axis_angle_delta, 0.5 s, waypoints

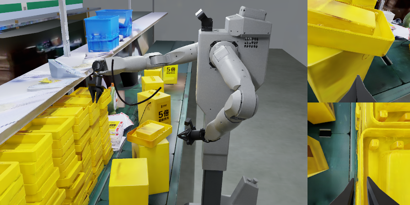R 743 159 521, 2 50 -86, 100 -3 1, 17. L 231 232 349, 85 -43 -31, -40 -90 17, 0. Base. Camera 216 1871 1153, 9 -93 -34, -99 -10 0

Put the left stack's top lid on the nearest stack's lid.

right position: 0.2 -0.3 -1.3; rotation: -0.20 0.60 -0.77 0.3; gripper: 0.0
left position: 0.0 0.0 0.0; rotation: 0.10 -0.90 0.43 0.1
